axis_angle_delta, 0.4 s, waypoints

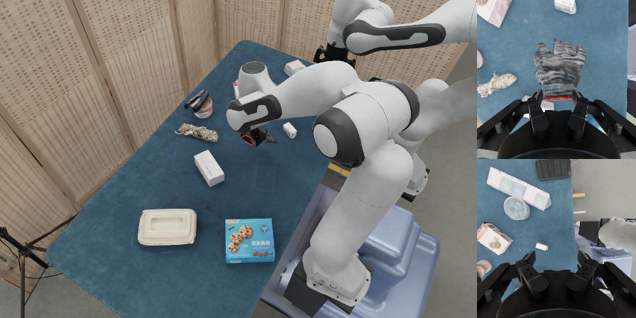R 327 -248 304, -2 -1 -100, -100 -2 2, 85. L 448 76 170, 1 0 -100, -100 7 -1, 59. Camera -11 731 1176, 35 -45 -82, -79 -62 0

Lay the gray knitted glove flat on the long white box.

left position: 8.9 11.4 0.2; rotation: -0.01 0.02 -1.00 26.8; gripper: 1.9
